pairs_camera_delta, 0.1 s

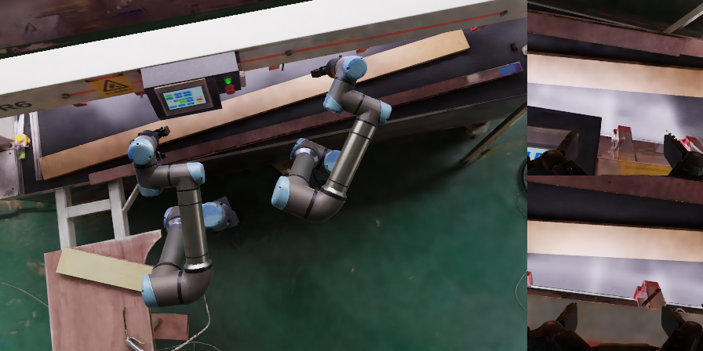R 253 -446 1392, -17 -30 94, -93 35 -6, 88. L -446 -168 1338, -20 -31 93, -92 39 -6, 88. Camera 1701, 0 -15 -99

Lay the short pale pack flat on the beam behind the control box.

L: position x=-8 y=+2 z=+3 rotation rx=-0.3 ry=-0.1 rz=-1.7
